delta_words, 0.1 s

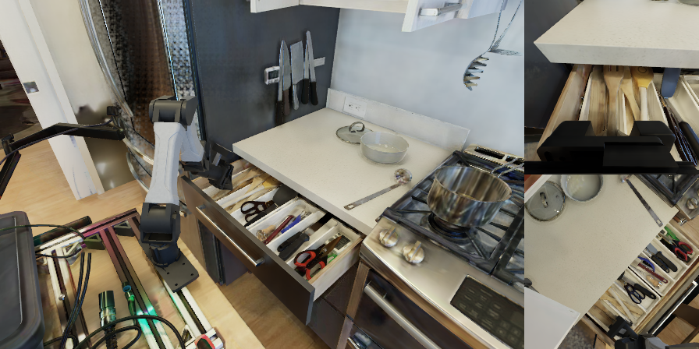R -139 700 928, 60 61 53, 68 -3 -73, 18. Camera 601, 0 57 82, 100 1 0

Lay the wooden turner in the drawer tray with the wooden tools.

R left 2 down 2 tipaway 1 tipleft 1 close 18
